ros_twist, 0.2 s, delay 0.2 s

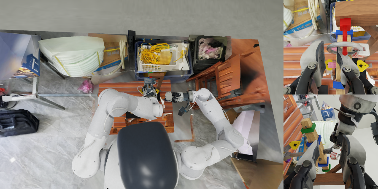R 376 -151 307, -9 99 -4, 21 6 98, 33. L 484 -28 295, 89 13 -44, 8 -99 -13, 17. Camera 73 3 1325, 30 1 -95, 4 -100 0

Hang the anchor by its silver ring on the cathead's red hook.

right_twist: {linear: {x: 0.000, y: 0.000, z: 0.000}, angular: {x: 0.00, y: 0.00, z: 0.00}}
right_gripper: {position: 0.034}
left_twist: {linear: {x: -0.043, y: -0.006, z: 0.021}, angular: {x: 0.00, y: 0.00, z: 0.00}}
left_gripper: {position: 0.017}
